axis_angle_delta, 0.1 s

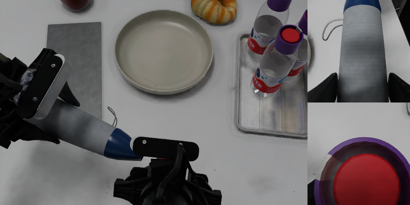R 197 -32 114, 59 1 -81, 3 -100 1, 56. L 239 139 175, 1 -47 -88, -95 27 -15, 54. Camera 30 -34 688, 45 7 -89, 16 -99 0

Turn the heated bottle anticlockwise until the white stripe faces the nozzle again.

right position: 0.0 0.1 0.5; rotation: -0.01 0.00 1.00 8.4; gripper: 3.5
left position: -0.1 -0.3 0.6; rotation: -0.80 -0.40 0.44 1.2; gripper: 3.0
